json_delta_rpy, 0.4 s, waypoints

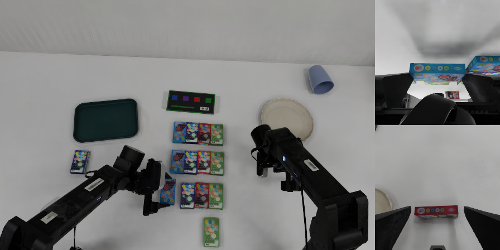R 318 -343 71, 5 -71 -70, -98 9 -16, 87. L 234 79 39, 1 -70 -71, 100 0 0, 81. Camera 18 18 883, 48 1 -88, 4 -100 1

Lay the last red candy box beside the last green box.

{"right": {"position": {"x": 6.3, "y": -2.7, "z": -12.9}, "grip": 1.00}, "left": {"position": {"x": 0.2, "y": -2.3, "z": -14.8}, "rotation": {"roll": 0.0, "pitch": 0.0, "yaw": 0.1}, "grip": 0.86}}
